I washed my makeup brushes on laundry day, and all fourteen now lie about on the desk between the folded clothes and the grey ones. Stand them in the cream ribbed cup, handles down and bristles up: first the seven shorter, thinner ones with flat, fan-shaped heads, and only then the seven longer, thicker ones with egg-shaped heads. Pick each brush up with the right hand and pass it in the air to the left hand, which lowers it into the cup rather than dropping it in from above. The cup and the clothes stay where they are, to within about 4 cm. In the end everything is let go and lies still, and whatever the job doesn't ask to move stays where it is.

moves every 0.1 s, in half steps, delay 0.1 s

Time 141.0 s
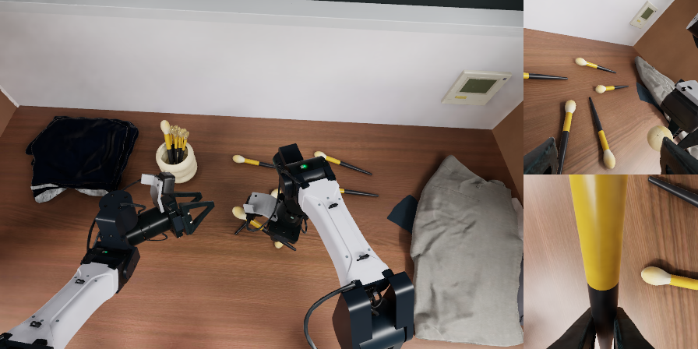C561 R510689312474595485527522594012 L474672327584519552551439439063

R493476509505498510490 L545544442472518480500
R495480506505500508490 L544542450476516482500
R496484504505500506490 L546548452477516484500
R498490502 L538556457473514488500
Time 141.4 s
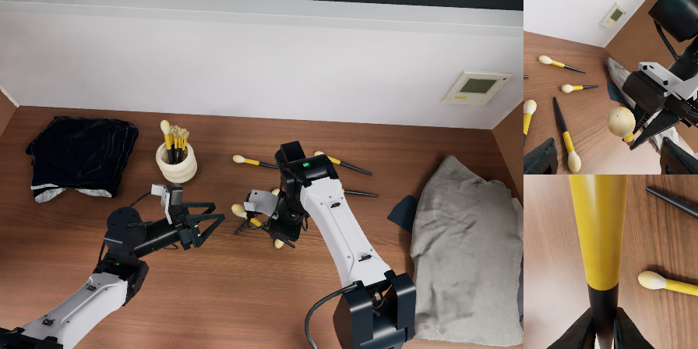C561 R510687313471595486525522594012 L481671320589508545538434435063

R498492502 L533554469473512490500
R500492502 L528550477475510492500
R500494500 L527550482477510494500
R500494500 L525548482480510496500
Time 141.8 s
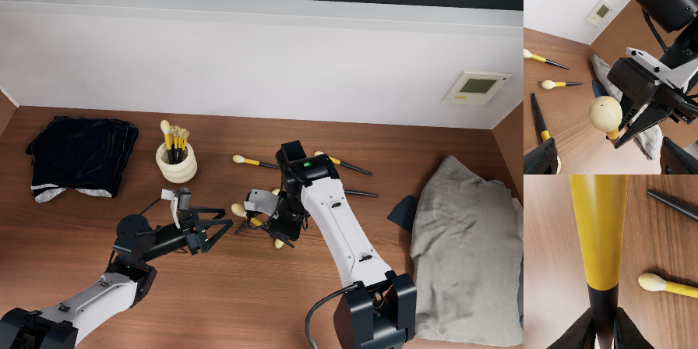C561 R510687313470594486525522594012 L485672318592504540531430436063

L525546484480508498500
L525544484482508498500
L523540486484508497500
L517538488484506499500
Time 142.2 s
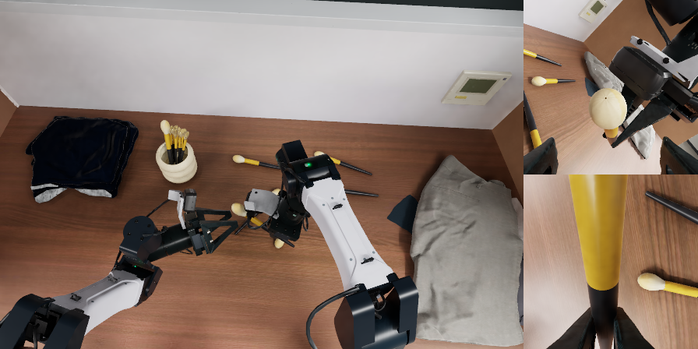C561 R510686313470594487525521595012 L488673317593502537527428436063

L511536489484504499500
L509530489488504499500
L509532491488504501500
L509536489486504501500
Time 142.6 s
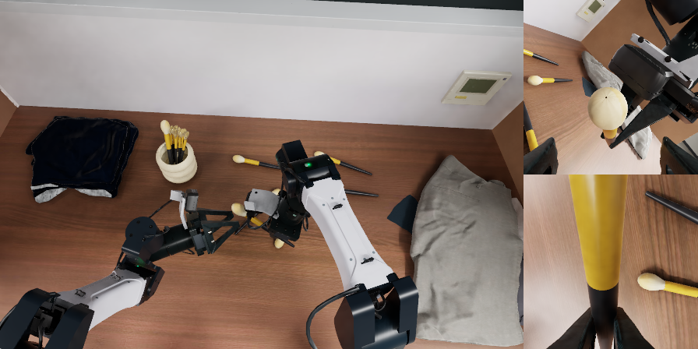C561 R510686313470594487525521595012 L489673317593501537526427437063

L509534489488504503500
L507528489490504501500
L503520492492502501500
L499516492494502501500
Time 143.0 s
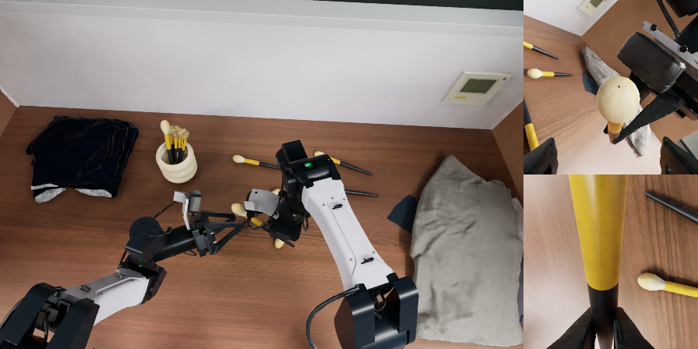C561 R510686313470594487525521595012 L490676317593503535525425439063

L499508494
L500504496
hold
hold
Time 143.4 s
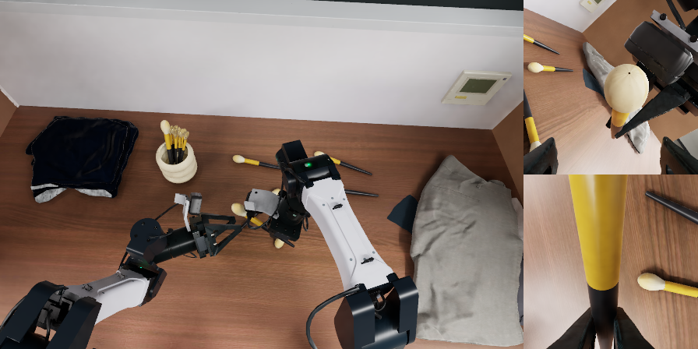C561 R510686313470594487525521595012 L490678316594503535525423441063

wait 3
L517498507
L531498509
L537494515
L524484522504494500500
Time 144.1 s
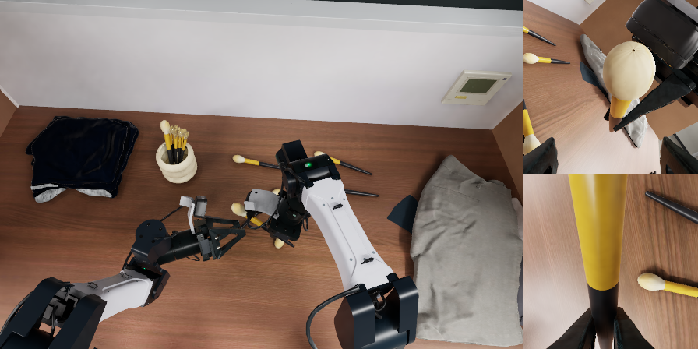C561 R510686313470594487525521595012 L493680314595505532523422442063

L521480528506492499500
L519482528506492499500
L520482526506494497500
L520484526504494500500
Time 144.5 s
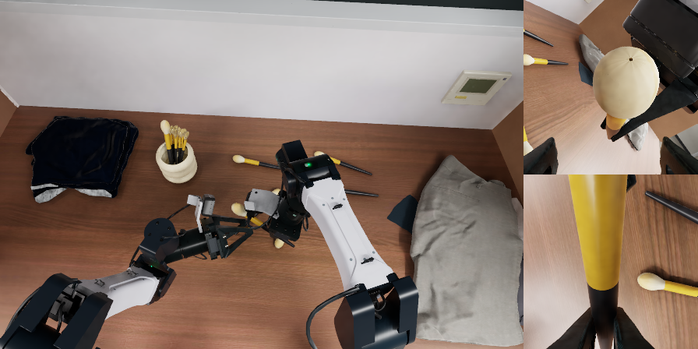C561 R510686313470594487525521595012 L497679315595505532524423441063

L518482525504494500500
L518478525506494497493
L518482525506494497493
L514484523504494498495
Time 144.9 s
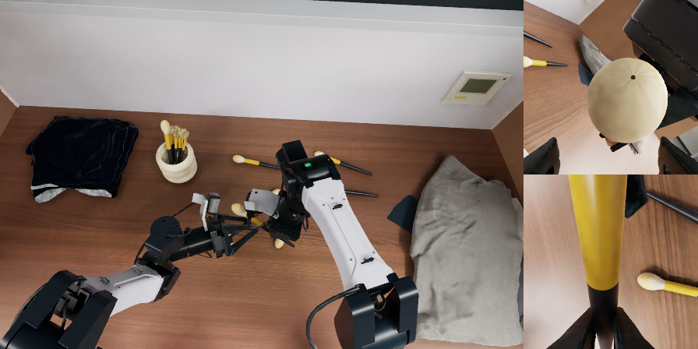C561 R510686313470594487525521595012 L499679316595505532524423441059

L508480521506494497500
L504478520506494497500
L504478518506496497500
L506478518506496497500
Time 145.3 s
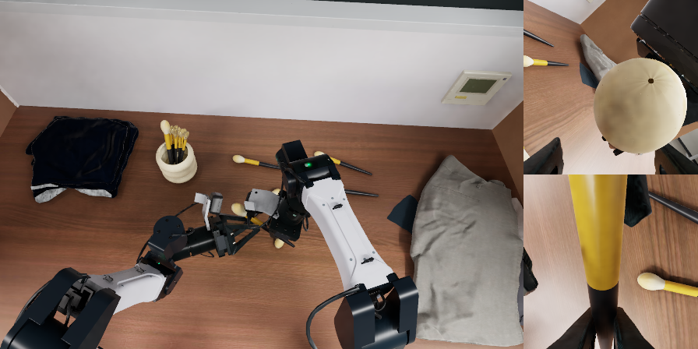C561 R510686313470594487525521595012 L500680317594506532525422442056

L506478518506496497500
L503484514
L501492508
L500498504
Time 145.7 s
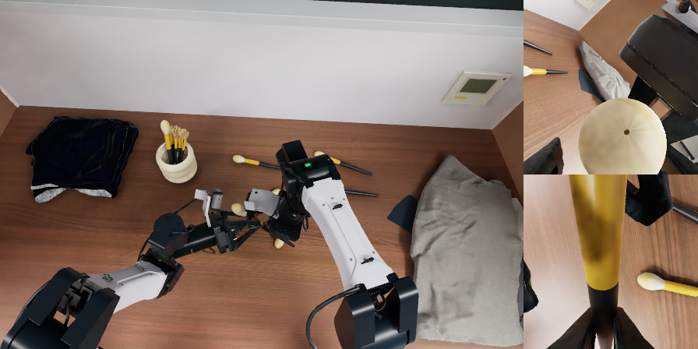C561 R510686313470594487525521595012 L501677319594504534525424440056

hold
hold
hold
L502500500500500500464
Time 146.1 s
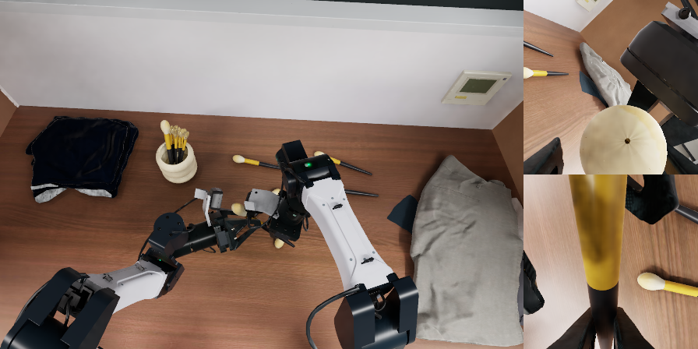C561 R510686313470594487525521595012 L501677319594504534525424440056

L502500500500500500464
L502500500500500500482
hold
hold
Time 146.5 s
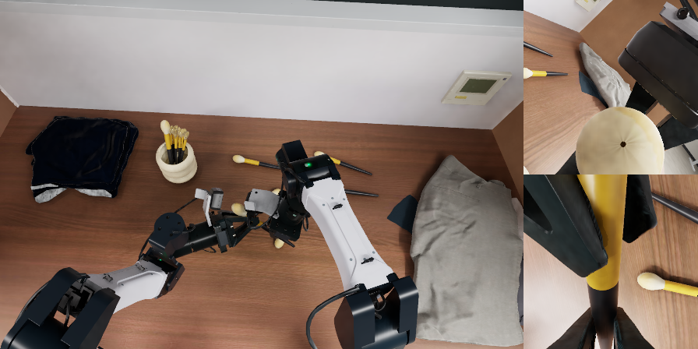C561 R510686313470595487525521595012 L501677319594503534525424440021

hold
R500500500500500500507 L500502500500500500495
L502500502500500500495
L500502502500500500494
L496502502498500500494
L498504502498498500495
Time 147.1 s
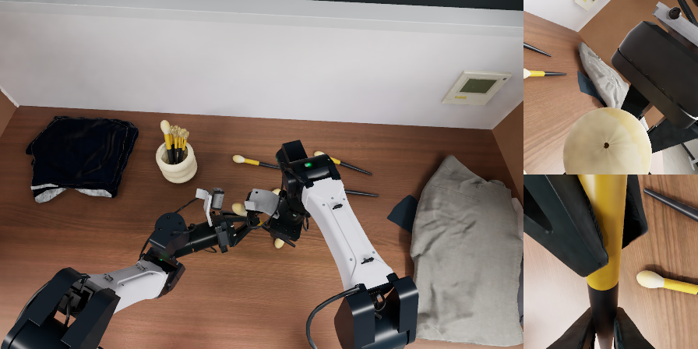C561 R510686313471595487526520594012 L501677319594503534524424440014

L498504502498498500495
R499490506498498502528 L489502509498498502495
R501480510498498502528 L479502516498498502495
R498480526498510500515 L466488525503494508507
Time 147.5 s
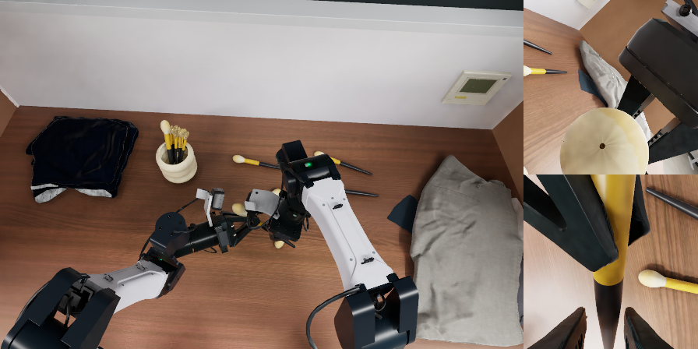C561 R510685312471595487526521594031 L501678319594505534525423441013

R497494538495522494500 L451474534505490514500
R495516539489538491500 L439454537514488519500
R493528537485548487500 L435426542524488520500
R493532533484554483500 L436420546528488524500
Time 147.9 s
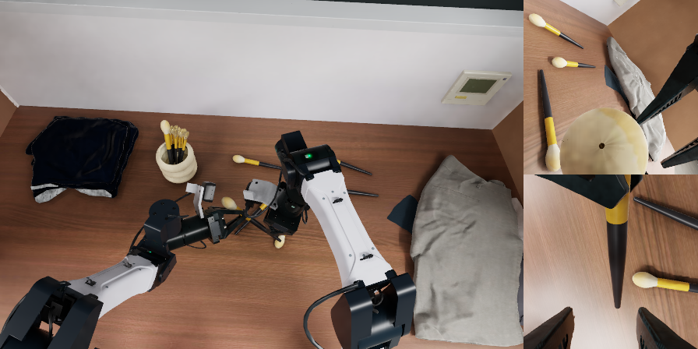C561 R509682316470595488534522591039 L493681325590519540538421452013

R491534533486556481500 L436426548528488526500
R491536533488556481500 L434430552529488528500
R487538533488556481500 L432432554527486530500
R489538533490558481500 L433434556527486532500
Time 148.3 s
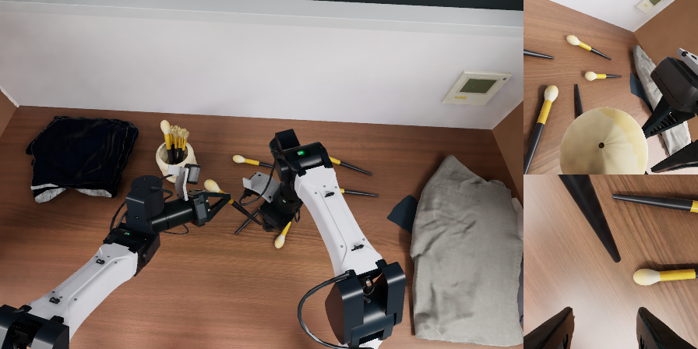C561 R508686319473596489558525578039 L483675333583532547553429454013

R489538533490558481500 L433432560527486534500
R489538533490558481500 L433434562525486536500
R489538533492558483500 L433438566523486536500
R489540533492560483500 L434452568519486538500
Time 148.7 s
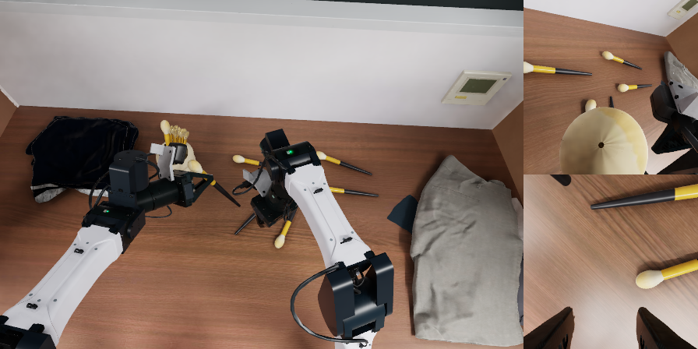C561 R505690323477597491578524558039 L473667342572543555568441457013

R491538531492560483500 L432468572513486539500
R491538533492560483500 L432474572511486539500
R489540535494560482500 L432470574511486539500
R489540535494558482500 L432472574509486539500
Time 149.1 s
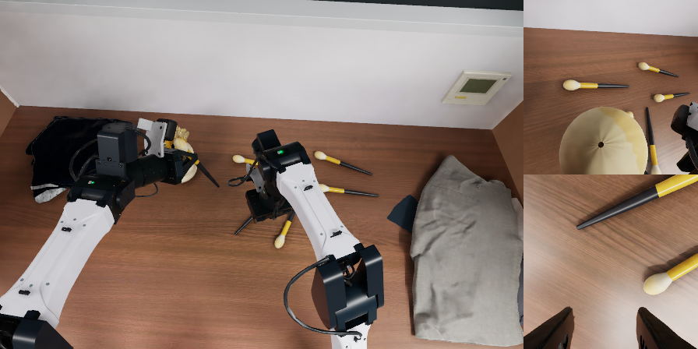C561 R503694326480598492592521534039 L463663352558555560581456462013

R489540533496558482500 L432474576510486541500
R491540533496560482500 L433480578508486541500
R491540533496560482500 L431484578506486542500
R491540533498560482500 L453488558505488540500
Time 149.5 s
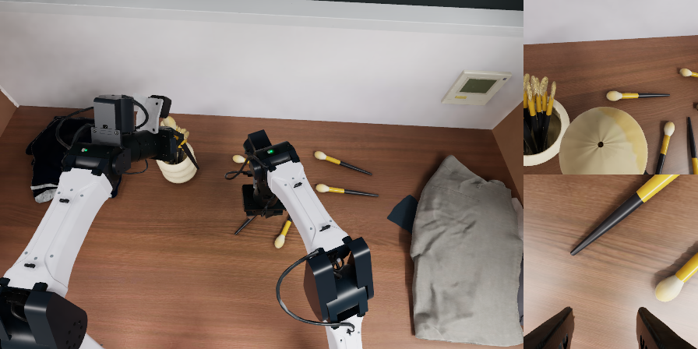C561 R501699329485599493598516507039 L455660364541565564591473469013

R493544533498560482500 L475490538503488538500
R493544531500560482500 L475502538501488538500
R495546531501560484500 L470510553501488538500
R496546526501560484500 L470544549501490532500
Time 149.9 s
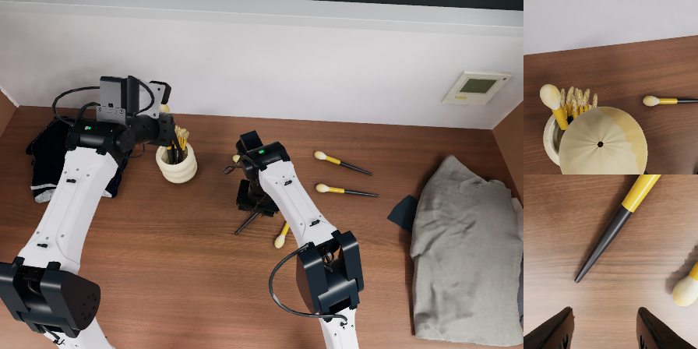C561 R498703332489599495597510480039 L450659371524572565596490476013

R498548524501560484500 L473568536498492526500
R498548524503560484500 L485582517500496518500
R498550522503560484500 L496596500497500512500
R502554518503556484500 L503604486493502507500
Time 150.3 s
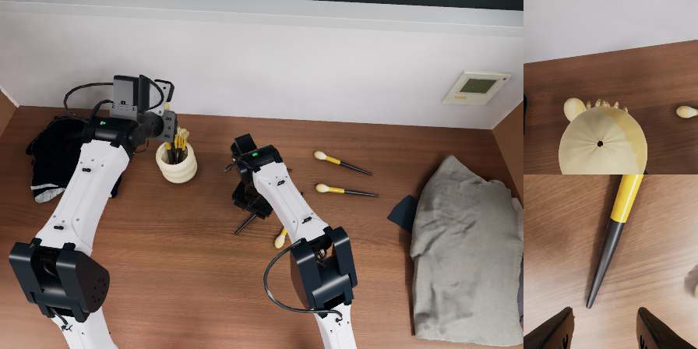C561 R497708334492600497589506454039 L446668378512573567598501481013

R503558514503548484500 L505586484494502505500
R509556509501538484500 L505556486
R512562499497526484500 L507542485
R514566497495516486500 L507534487
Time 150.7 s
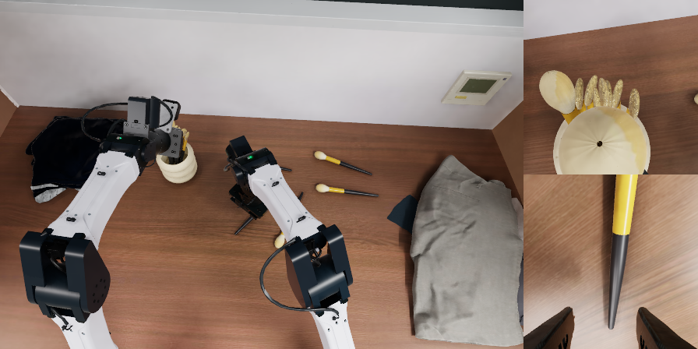C561 R496712337494600502577505436039 L446683377510575565598503481013

R514564495495508486500 L509532485
R514560495495506486500 L509524487
R514554495497504488500 L509520487
R514548495497502488500 L507512489
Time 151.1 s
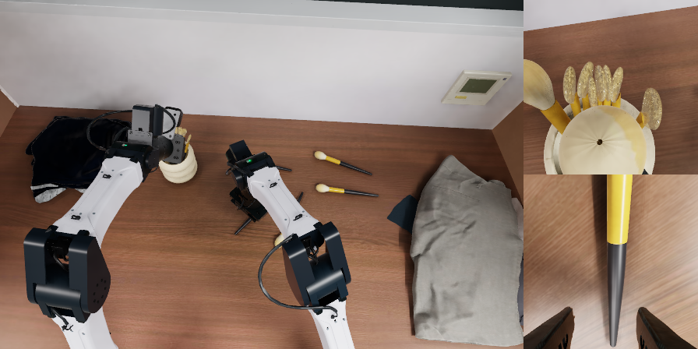C561 R496716337495600501574505433039 L446688377510575565598503481013

R513544493495502488500 L507512489
R512542497497502488500 L507512489
R512544497497502488500 L507516489
R512546495497502488500 L507518489
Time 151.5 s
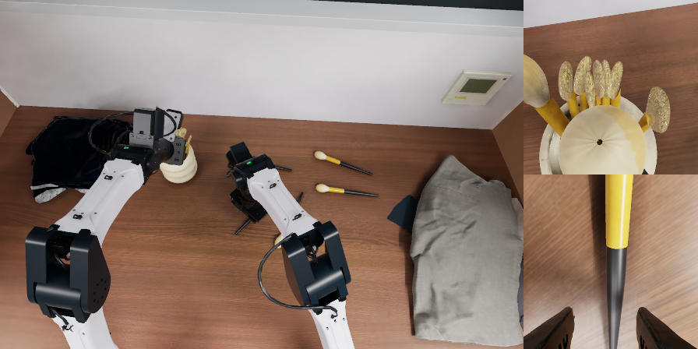C561 R496718337495600502574505433039 L446690376510575565598503481013

R513544493495502488500 L509512489
R513542493495502488500 L507510489
R514538495495502488500 L507508489
R514538495495502488500 L507506491
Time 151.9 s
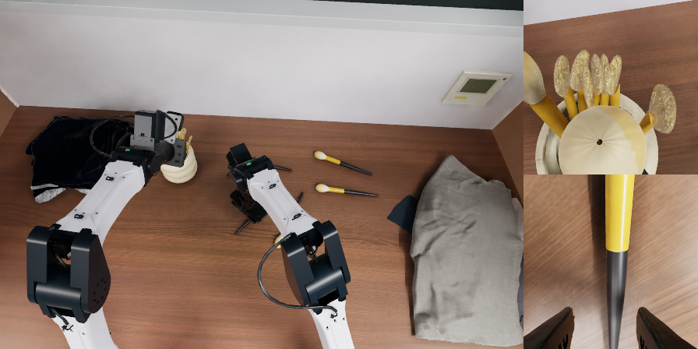C561 R496719337495600501574505433039 L446691376510575565598504481013

R514538495497502488500 L507506491
R512536495497502488500 L507504491
R510528495497502490500 L507502491
R506518497497502492500 L505496494
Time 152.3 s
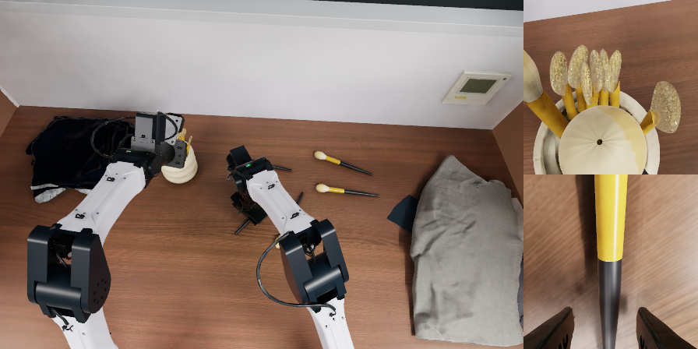C561 R497722337498600500574502433039 L446693376510575565598504481013

R504506500 L504492496
L504490500
R498496502 L502488500
R498494502 L502488500
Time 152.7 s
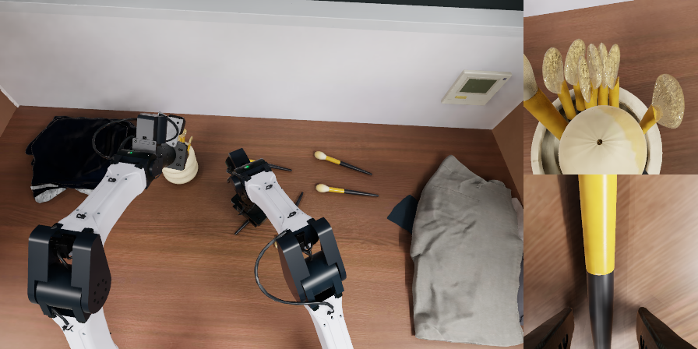C561 R498724337501600499574499432039 L446694375510576564598504481013

R498494502 L502488500
R498494502 L500488500
R498494502 L500492500
R498496502
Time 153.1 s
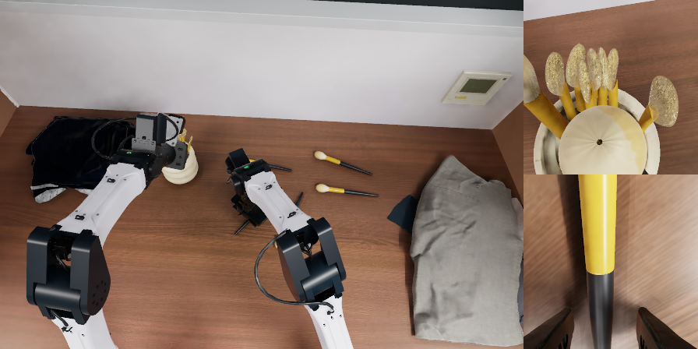C561 R498724337501600499574499432039 L446692375510575565598504481013

R498496502
R498496502
R498496502
R498496502502500502461 L500500500500500500514
R498498502502500502461 L500500500500500500514
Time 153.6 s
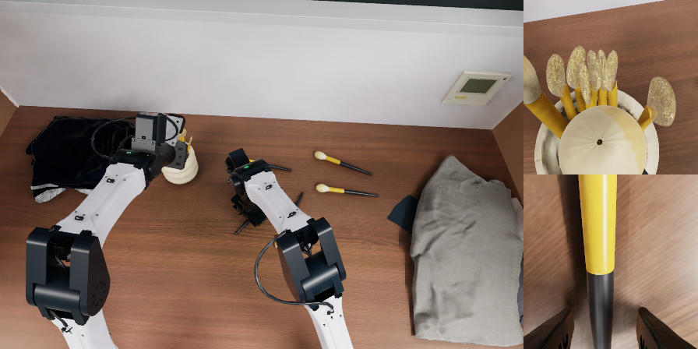C561 R498724337501600499574499432027 L447692375510575565598504480015

R498496502500500502486 L500494498500500500509
R500496500500500502489 L497490494
R498496502500500502489 L497476486
R498498500500500502489 L494466480
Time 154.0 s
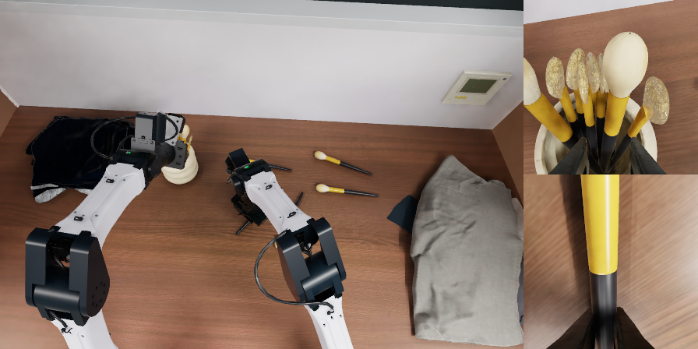C561 R498724337501600499574499432012 L447691375511575566598504480026

R498480500 L494460474500502496500
R498460500 L494456474499502492500
R496448502505486506490 L495460470497504486500
R493442507509472513490 L495462470496506480500
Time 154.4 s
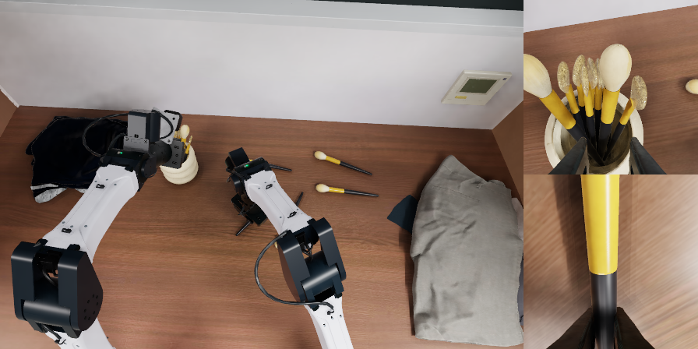C561 R498723336501600498574497432012 L448683371514574566598501478026

R492438503510458517490 L495466466496506476500
R496434498512450519490 L493470464494504474500
R497440492512446519490 L498476458494504472507
R501450490512444517490 L504480455494504472507
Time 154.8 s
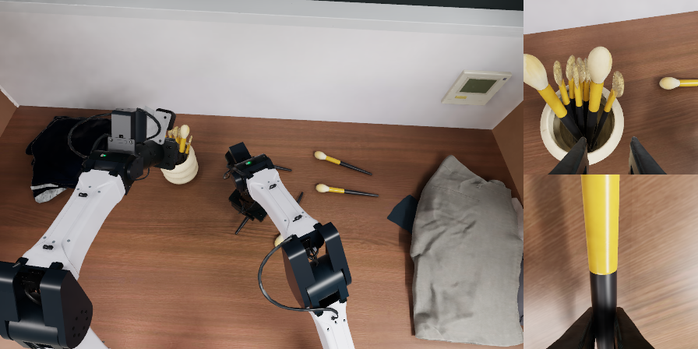C561 R496715336494600501585506447012 L448675366525571566596492473028

R503454490512444517490 L508486451492504473509
R501454490514444517490 L512490453491504471506
R499452490514444517490 L516496450489504471508
R499450488516444519490 L516502450489504471506
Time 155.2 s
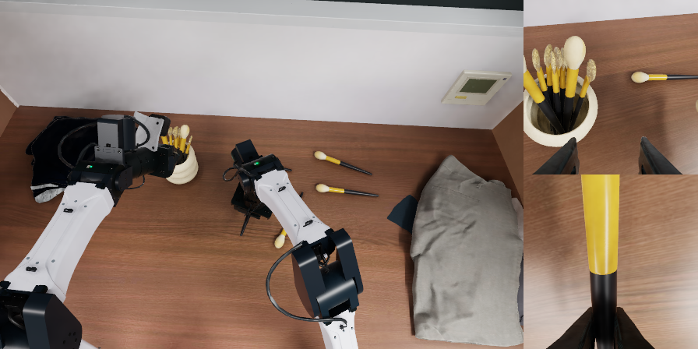C561 R495710335486599504595515471012 L451671358536568563593479469039

R497452486518444519490 L518504452489504471509
R499452484520444518490 L518504454489504471506
R496454482519444516490 L518504454490504473508
R496454482521444516490 L518504454490504473506
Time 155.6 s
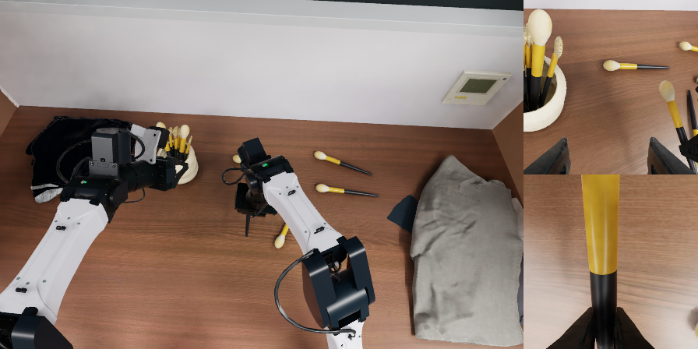C561 R495704334476597507597524498012 L455671349548565559588467466049

R496454480523444516490 L518502454489504471508
R496456480523444516490 L518502454489504471506
R496456478525446516490 L518504454487504471508
R494456478525446516490 L518504454488504473506
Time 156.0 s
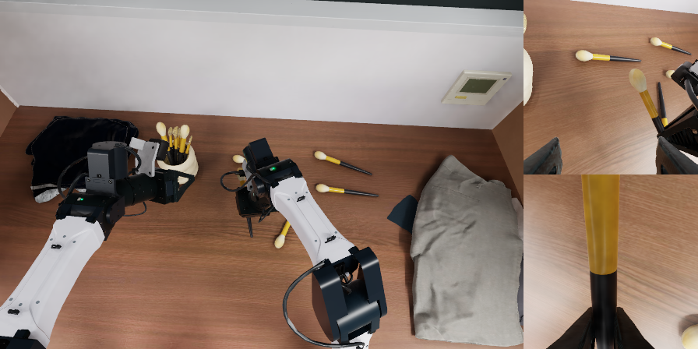C561 R494699332467594510592529526012 L459670341558559556581455463059

R494458472527446516490 L518506454488504473500
R494458474527446516490 L520506454486506473500
R493460470529448516490 L522506454486506473500
R494462472531448515490 L522506454486508473500
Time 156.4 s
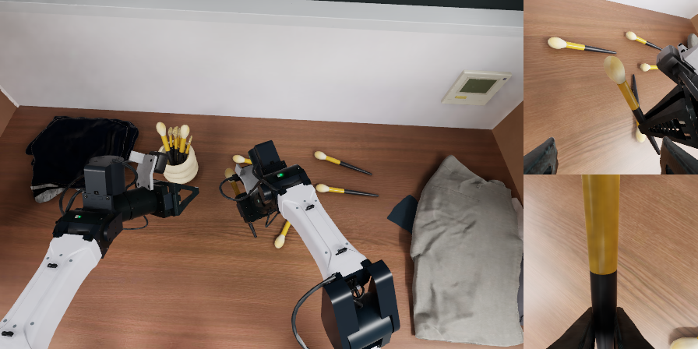C561 R492694329458590512580530552012 L462670333567553552574444461063

R493464468531450515490 L524506452484508473500
R491464467531450515490 L526508454484508473500
R491466465531450515490 L533510461484510473500
R491468463533452515490 L539516466482510473500
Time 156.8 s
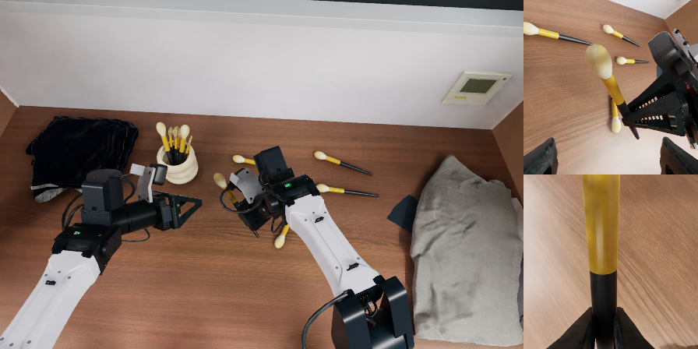C561 R491689325450585515564525573012 L466670326575546547565435460063

R491474465531456513490 L543522482480510476500
R493478466529460512490 L541526492480510478500
R496484474519472508490 L543530506481506486500
R496488480511482507490 L543542510479502492500
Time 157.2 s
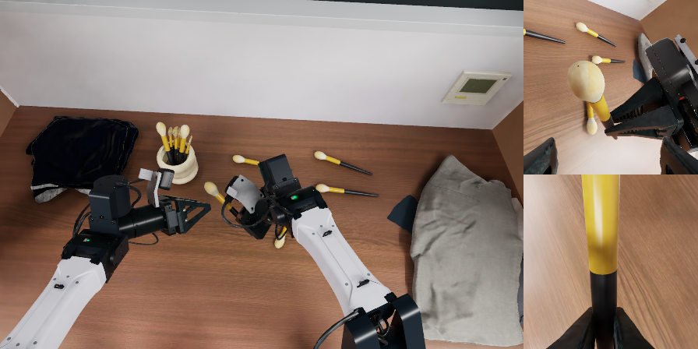C561 R489686322443580517547515587012 L472669324583537543554428457063

R499492486506490505490 L539544513480500496500
R499492488505492506490 L521538512482496500500
R499492488503494506490 L515538515482494502500
R499490490503496506490 L516534517486494501500
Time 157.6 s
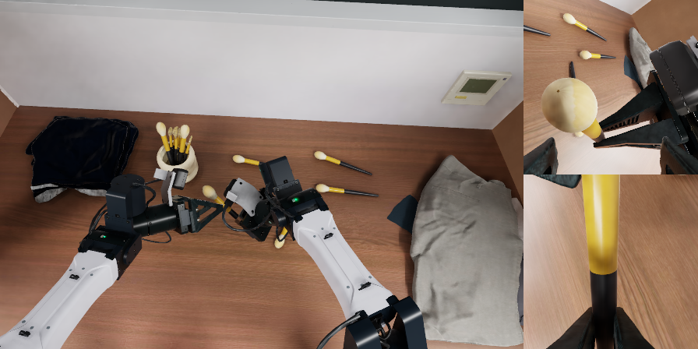C561 R489686321441579516543513589012 L478671324585535539550425458063

R499492492 L518534519488494501500
R502496496 L516534517488494501500
L512532517488494503500
L511534515486494503493
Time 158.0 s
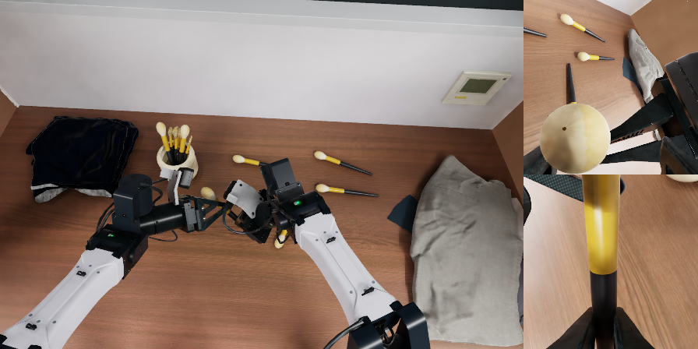C561 R489685320439578516541513590012 L481672325585535539550424458063

L514530517488494503493
L511526515490494503495
L505524516490494503500
L501522516492494503500
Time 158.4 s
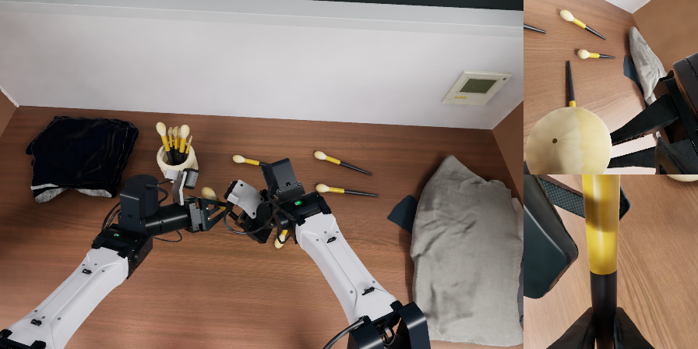C561 R489685320439578516541513590012 L483673325585536538550424459057

L499522516492496503500
L501522514492496503500
L501522514492496503500
L501514512494496501500
